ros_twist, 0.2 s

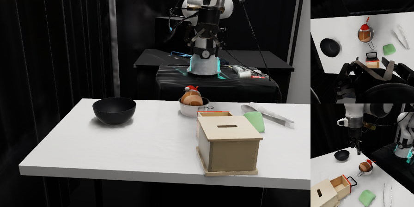R 518 -38 265, 1 -8 -100, 0 100 -8, 84. Camera 1584 -105 472, -93 -10 -35, -10 99 0

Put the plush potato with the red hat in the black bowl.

twist: {linear: {x: -0.113, y: -0.025, z: -0.078}, angular: {x: 0.04, y: 0.01, z: -0.04}}
gripper: {position: 0.085}
